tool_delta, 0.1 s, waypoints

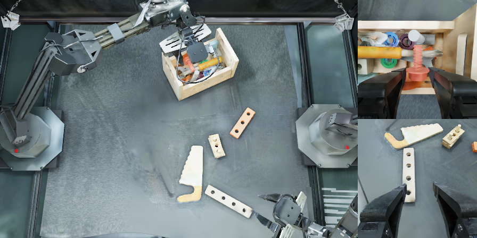R 220 942 32, -69 60 40, 50 -1 87, 39. L 28 941 475, 12 95 -27, -90 -1 -44, 32. Camera 1034, 0 96 29, 100 0 0

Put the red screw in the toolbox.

R500500500501500500501 L498498509501501501468
